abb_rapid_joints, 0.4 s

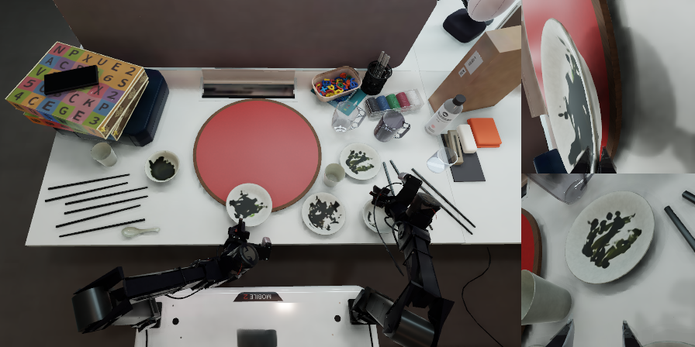R joints -28 75 33 2 -30 13, 339 -384 102, 80 13 -59, -22 -85 -49, 29. L joints -66 87 36 6 -42 58, 241 39 77, 80 -20 -57, -55 16 -82, 4. Camera 3 1 1024, 39 -2 -92, -2 -100 1
T_ROB_R: MoveAbsJ [-28.2,74.6,32.7,1.6,-30.2,13.5], vmax, fine, tool0;
T_ROB_R: g_MoveTo 28.9;
T_ROB_L: MoveAbsJ [-66.5,86.7,35.5,5.5,-41.9,57.5], vmax, fine, tool0;
T_ROB_L: g_MoveTo 4.4;

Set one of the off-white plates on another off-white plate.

T_ROB_R: MoveAbsJ [-31.1,96.0,54.5,-17.7,-37.4,12.9], vmax, fine, tool0;
T_ROB_R: g_MoveTo 17.7;
T_ROB_L: MoveAbsJ [-67.3,95.7,43.3,13.0,-32.7,67.4], vmax, fine, tool0;
T_ROB_L: g_MoveTo 0.0;
